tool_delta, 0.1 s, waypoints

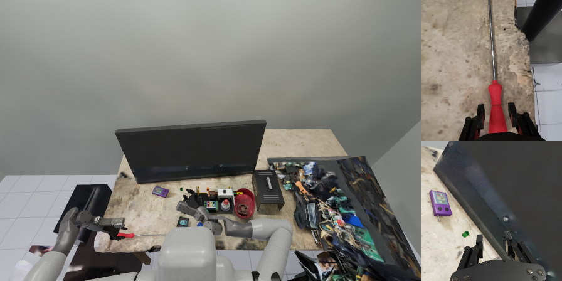R -124 941 504, -56 25 79, 50 -67 55, 32. L -465 1091 347, 50 86 3, 5 1 -100, 37. Camera 1149, 1 72 70, 100 -1 0

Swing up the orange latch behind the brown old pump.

R504504511486498521501 L500501501500500501501
